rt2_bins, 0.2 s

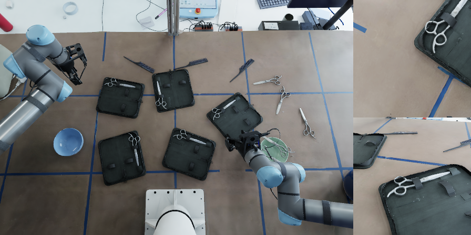R 367 -293 45, 70 16 -70, 22 -98 0, 72. L 653 464 110, 0 0 -100, -90 -43 0, 72. Camera 149 1 1041, 29 -1 -96, -3 -100 1

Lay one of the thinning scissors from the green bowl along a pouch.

0 128 128 128 128 128 128 47 128 128 128 128 128 128 46
